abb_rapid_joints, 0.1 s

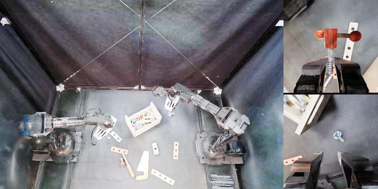R joints -41 3 11 4 79 -15, 223 -195 163, -7 0 -100, 89 -45 -6, 25. L joints 13 -6 26 -3 80 -132, 46 199 143, -9 16 -98, 82 -55 -17, 7. Camera -229 14 1244, 44 -2 -90, 1 -100 3
T_ROB_R: MoveAbsJ [-41.2,2.7,10.7,3.7,78.7,-15.5], vmax, fine, tool0;
T_ROB_R: g_MoveTo 25.2;
T_ROB_L: MoveAbsJ [13.4,-6.3,26.3,-3.4,79.6,-132.0], vmax, fine, tool0;
T_ROB_L: g_MoveTo 7.3;

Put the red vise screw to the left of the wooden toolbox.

T_ROB_R: g_MoveTo 25.5;
T_ROB_L: MoveAbsJ [13.1,-4.2,35.7,-5.5,70.1,-135.6], vmax, fine, tool0;
T_ROB_L: g_MoveTo 0.0;
